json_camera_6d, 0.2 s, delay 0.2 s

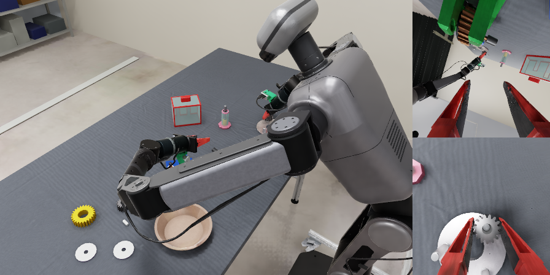R 287 -101 1517, -32 44 84, 75 -43 51, 42. L -23 4 1183, 67 -17 72, -74 -14 65, 55. Camera 906, 0 -78 -63
{"right": {"position": [0.287, -0.101, 1.517], "rotation": [-0.583, -0.790, 0.191, 0.745, -0.425, 0.514], "gripper": 0.042}, "left": {"position": [-0.023, 0.004, 1.183], "rotation": [0.011, 0.975, 0.222, -0.743, -0.141, 0.654], "gripper": 0.055}}

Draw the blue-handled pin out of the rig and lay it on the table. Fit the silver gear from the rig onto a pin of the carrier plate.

{"right": {"position": [0.286, -0.098, 1.519], "rotation": [-0.582, -0.790, 0.193, 0.744, -0.421, 0.519], "gripper": 0.000}, "left": {"position": [-0.023, 0.004, 1.183], "rotation": [0.010, 0.975, 0.224, -0.742, -0.143, 0.655], "gripper": 0.056}}
